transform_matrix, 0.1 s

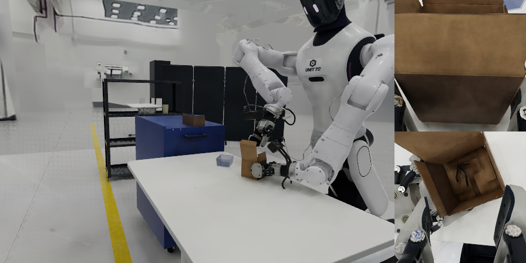R 388 -50 141, 53 9 -84, -6 -99 -15, 59. L 408 -23 48, 36 -93 -10, -93 -36 0, 92. Camera 1152 790 377, -48 -86 -16, -88 48 1
right matrix: 0.845 -0.064 0.530 0.388 -0.133 -0.987 0.093 -0.050 0.517 -0.149 -0.843 0.141; gripper: 0.059
left matrix: 0.035 -0.932 0.360 0.408 -0.094 -0.362 -0.928 -0.023 0.995 -0.001 -0.100 0.048; gripper: 0.092

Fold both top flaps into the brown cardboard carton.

right matrix: 0.822 0.097 0.561 0.385 0.027 -0.991 0.132 -0.051 0.569 -0.093 -0.817 0.139; gripper: 0.075
left matrix: 0.035 -0.932 0.360 0.408 -0.094 -0.362 -0.927 -0.023 0.995 -0.001 -0.100 0.048; gripper: 0.077
